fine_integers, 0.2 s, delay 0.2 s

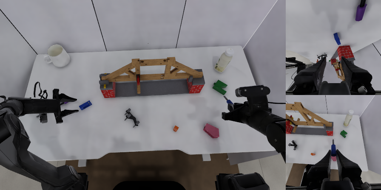R 236 -272 258, 62 10 -78, 14 -99 -1, 14. L 302 342 101, 30 -67 -68, 95 25 18, 44. Camera -5 23 834, 44 2 -90, 1 -100 -2
23593,-27156,25785,-29018,-1941,-10234,1355,30197,34180,10132,15098,18123,-4520,4408

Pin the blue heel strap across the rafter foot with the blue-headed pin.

23594,-27128,25799,-29004,-1951,-10233,0,30202,37094,7646,12312,19721,-4961,4458
